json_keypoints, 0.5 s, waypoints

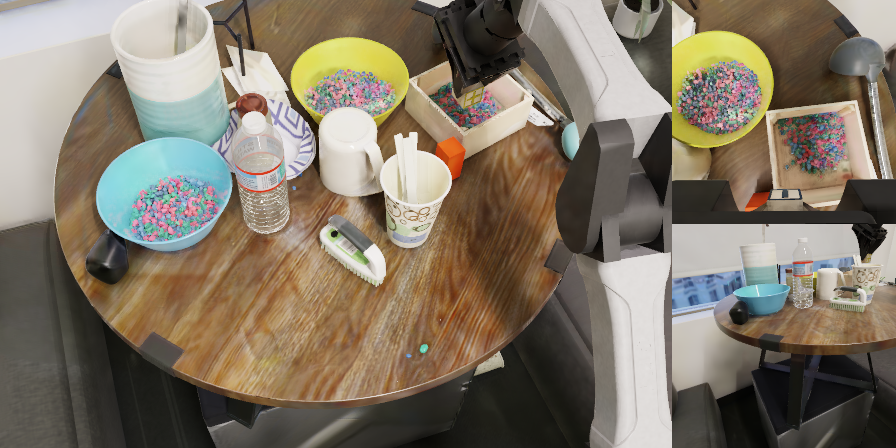R 517 -149 129, 51 -2 -86, -2 -100 0, 26. Camera -1 324 792, 50 -27 -82, -47 -88 0
{"arm": {"points": [455.2, -147.4, 231.7, 517.3, -126.1, 128.6, 516.2, -172.3, 128.7]}}

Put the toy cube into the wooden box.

{"arm": {"points": [486.4, -175.9, 159.8, 550.7, -171.6, 58.0, 548.8, -191.5, 57.9]}}
